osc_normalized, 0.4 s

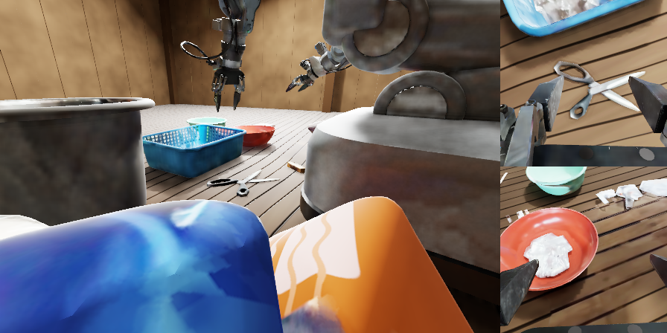R 382 -437 292, 80 -15 -58, -19 -98 -1, 101. L 350 103 255, 26 -9 -96, -26 -96 2, 62. Camera -153 670 330, 55 -76 -35, -81 -59 0

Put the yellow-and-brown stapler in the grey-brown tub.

[0.000, 0.000, 0.000, 0.000, 0.000, 0.000, -1.00, -0.149, -0.195, -0.118, -0.003, 0.027, -0.053, -0.24]
